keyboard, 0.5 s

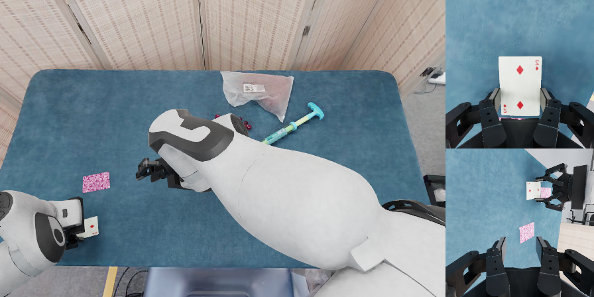R -213 726 228, -75 64 -13, -63 -77 -11, 41. L -443 848 100, -1 100 0, 26 0 -97, 52. Camera 864, -1 92 39, 100 1 0

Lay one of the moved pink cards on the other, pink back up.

L> r1 x8
